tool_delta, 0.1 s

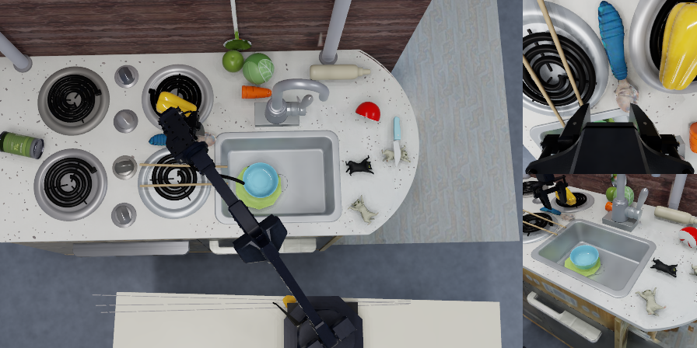R -140 1261 303, 13 99 -3, 24 -1 97, 43. Camera 1321, -1 98 19, 100 1 0

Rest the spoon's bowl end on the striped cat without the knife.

R538505502478498481501
